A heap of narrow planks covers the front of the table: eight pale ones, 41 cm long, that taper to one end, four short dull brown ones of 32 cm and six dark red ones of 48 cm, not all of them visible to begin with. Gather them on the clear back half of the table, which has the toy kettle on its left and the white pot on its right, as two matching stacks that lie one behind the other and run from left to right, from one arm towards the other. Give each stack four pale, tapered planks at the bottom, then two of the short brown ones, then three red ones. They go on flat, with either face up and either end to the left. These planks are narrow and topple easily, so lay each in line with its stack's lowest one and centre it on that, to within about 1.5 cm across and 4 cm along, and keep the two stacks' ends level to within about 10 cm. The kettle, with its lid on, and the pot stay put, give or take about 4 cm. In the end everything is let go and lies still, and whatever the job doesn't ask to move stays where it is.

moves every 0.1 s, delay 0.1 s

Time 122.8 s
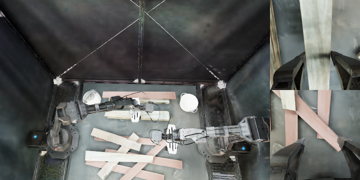C565 R538783296474597499507503600062 L504804342525597499496500400047

R457506488 L506499503
R469504490 L505499504
R469504490 L505499504
R464504489 L504499503
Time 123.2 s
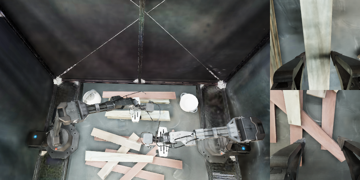C565 R527784293474597499507503600062 L505804343526597499496500400047

R458505488 L502499502
R469503490 L500500501
R469504491
R464504489
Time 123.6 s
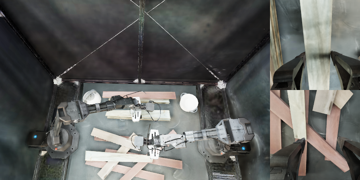C565 R516786290474597499507502600062 L506804343527596500497501400047

R458504487
R470503490
R470502489
R464503489500501500500
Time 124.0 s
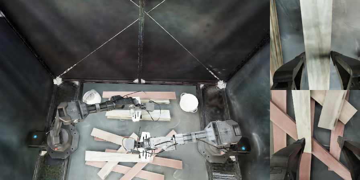C565 R503788287475597500507502600062 L506804344527596500497501400047

R458504487
R470502489
R470501489
R465501487
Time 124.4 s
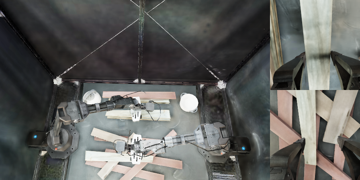C565 R493789284475597499508503600062 L506804344527596500497501400047

R461502486
R470500489
R475499490
R476498491
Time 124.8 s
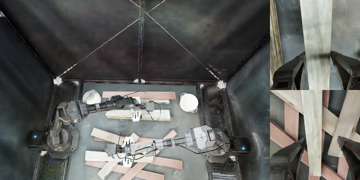C565 R483791281476597499508503600062 L506804344527596500497501400047

R477497491
R481497492
R484496492
R487496493
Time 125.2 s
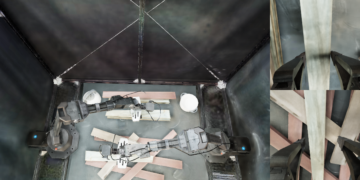C565 R476792280476597499508503600062 L506804344527596500497501400047

R488496493
R488496494
R489495494
R489494494
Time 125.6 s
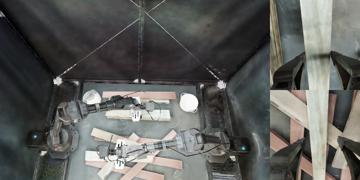C565 R473793279476597499508503600062 L506804344527596500497501400047

R492494494
R495494495
R496493496
R497493496
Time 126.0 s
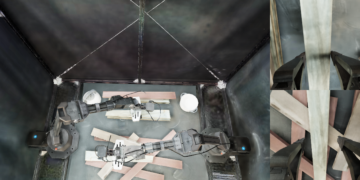C565 R471793279476597499508503600062 L506804344527596500497501400047

R497493496
R497493496
R498495497
R498496498
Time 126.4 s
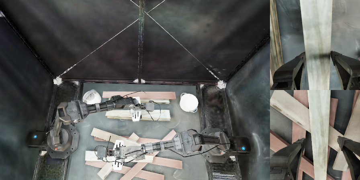C565 R471793278475597500508502600062 L506804344527596500497501400047

R499498500
R500498500
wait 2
R499511501 L501506500
R499521502 L503511500
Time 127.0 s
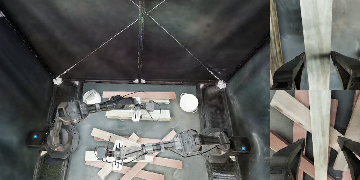C565 R470792278475597500508502600062 L506804344527596500497501400047

R500524502 L503513499
R502526502 L501515499
R503524503 L501514499
R503523503 L500514498
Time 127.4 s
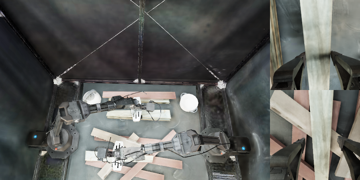C565 R469798278473596499507503600062 L507806344528596500497501400047

R503520503 L499513498
R503518503 L498513498
R503517502 L499512498
R503516503 L498511498
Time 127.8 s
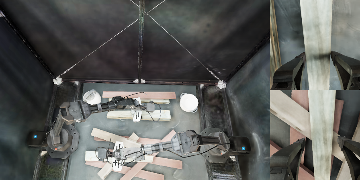C565 R469802278473596499507503600062 L507808344528596500497501400047

R503517503 L499511497
R503515503 L498510498
R504513503 L498509498
R504510502 L498508498
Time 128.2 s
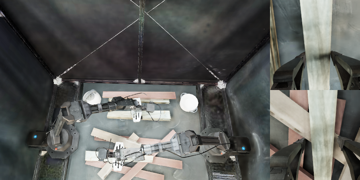C565 R469804278473596499507503600062 L507809344528596500497501400047

R503508503 L499507498
R503507503 L498507498
R503508503 L499505498
R503506502 L499504498
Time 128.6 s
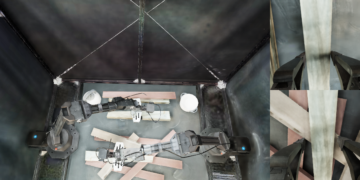C565 R469806278474596499507503600062 L507811344527596500497501400047

R502503502 L500502499
R500501502
hold
hold
